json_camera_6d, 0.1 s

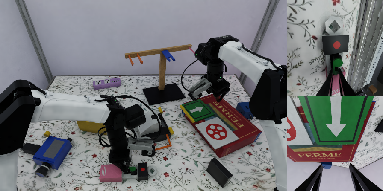R 304 1 786, 24 69 68, -38 -58 72, 60. L -65 253 639, 15 91 39, 3 39 -92, 13. Camera 647, -1 -76 -65
{"right": {"position": [0.304, 0.001, 0.786], "rotation": [-0.893, 0.432, -0.124, -0.380, -0.580, 0.720], "gripper": 0.060}, "left": {"position": [-0.065, 0.253, 0.639], "rotation": [0.988, -0.149, -0.028, 0.033, 0.392, -0.919], "gripper": 0.013}}

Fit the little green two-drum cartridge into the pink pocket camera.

{"right": {"position": [0.304, -0.004, 0.788], "rotation": [-0.890, 0.444, -0.104, -0.381, -0.597, 0.706], "gripper": 0.060}, "left": {"position": [-0.068, 0.254, 0.647], "rotation": [0.994, -0.113, 0.001, 0.059, 0.517, -0.854], "gripper": 0.009}}
